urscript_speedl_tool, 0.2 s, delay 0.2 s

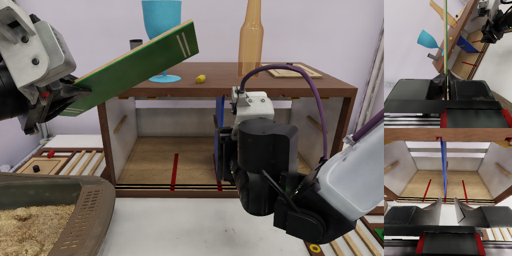R 89 263 468, -2 3 100, 100 -3 3, 35. L -157 96 365, 69 -3 73, 44 81 -39, 6. Camera 425, 0 40 92, 100 0 0

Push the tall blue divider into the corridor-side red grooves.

speedl(in_tool([-0.007, -0.032, 0.062, 0.02, 0.02, -0.02]), a=5) # right
rq_move(151) # right
speedl(in_tool([0.004, -0.006, 0.000, 0.03, -0.01, -0.67]), a=5) # left
rq_move(255) # left
